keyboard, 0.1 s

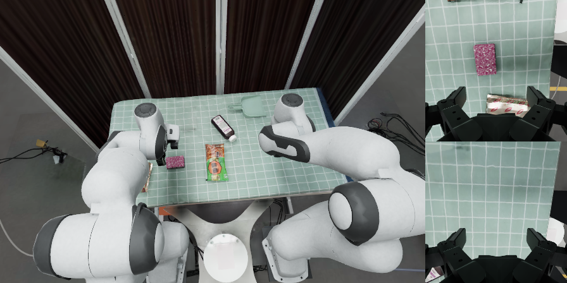R 256 989 497, 2 100 -1, 13 -2 -99, 85. L -219 973 456, -1 100 0, 4 0 -100, 85. Camera 1158, -1 88 47, 100 1 0

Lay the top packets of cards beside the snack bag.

R> d11 r7 L> d1 f6 w2
